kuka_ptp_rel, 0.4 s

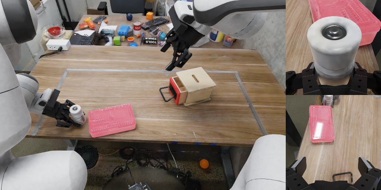R joints 65 -33 -48 -142 5 133 -131, 432 -59 341, 6 51 -86, 97 16 16, 85. L joints 15 30 16 -133 -57 111 123, 384 316 25, 1 -80 -60, -100 -1 -1, 48. Camera -100 5 734, 67 2 -74, 3 -100 0

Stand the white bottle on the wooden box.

R: PTP_REL {A1 3.46, A2 3.85, A3 -4.27, A4 0.37, A5 5.83, A6 1.61, A7 1.97}
R: GRIP(84.7)
L: PTP_REL {A1 -1.93, A2 -9.25, A3 0.87, A4 -3.41, A5 3.27, A6 -1.52, A7 -6.40}
L: GRIP(35.9)
